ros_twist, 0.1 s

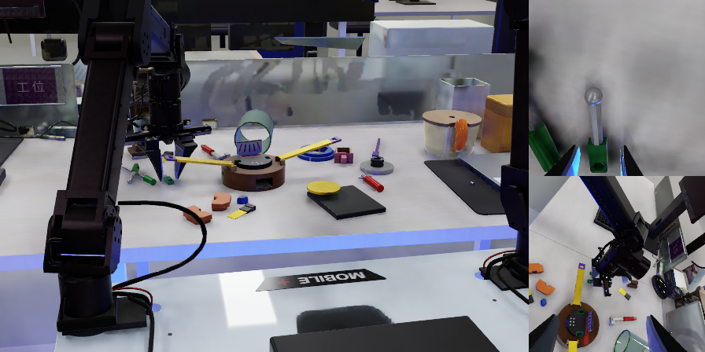R 334 -87 366, 14 90 -40, 86 9 50, 60. L 435 175 15, 1 0 -100, 25 -97 1, 28. Camera -726 238 437, 92 -19 -35, -20 -98 1

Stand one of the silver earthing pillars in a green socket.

right_twist: {linear: {x: 0.000, y: 0.000, z: 0.000}, angular: {x: 0.00, y: 0.00, z: 0.00}}
right_gripper: {position: 0.061}
left_twist: {linear: {x: -0.001, y: -0.006, z: -0.005}, angular: {x: 0.00, y: 0.00, z: 0.00}}
left_gripper: {position: 0.028}
